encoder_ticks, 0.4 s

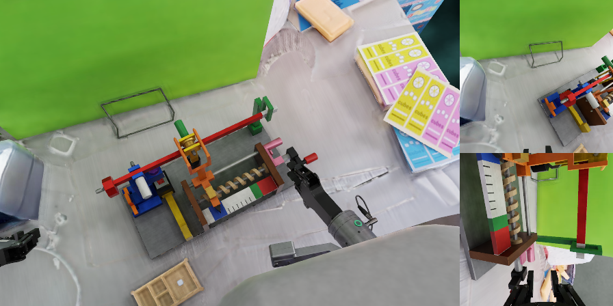R joints 17 57 -95 -119 -11 54 -46, 306 -135 135, 91 19 -38, 39 -1 92, 22. L joints -78 108 101 -120 -85 38 -16, 319 347 243, 41 -39 -82, -32 -91 27, 23. Camera 117 64 928, 32 -11 -94, -32 -95 0
2240,2700,965,699,1924,2666,1529,22,1162,3281,3193,683,1082,2482,1864,23

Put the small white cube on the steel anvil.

2386,2721,939,588,1951,2607,1774,21,1162,3281,3193,683,1082,2482,1864,23
